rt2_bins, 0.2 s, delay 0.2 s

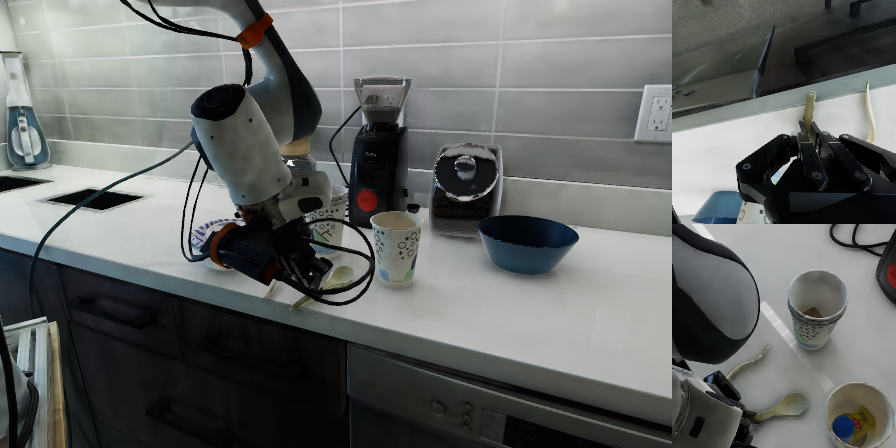R 462 -17 15, 41 10 -91, -25 97 0, 11. Camera 158 -575 357, 50 80 -34, 84 -54 -2

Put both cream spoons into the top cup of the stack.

0 128 129 139 137 136 116 255
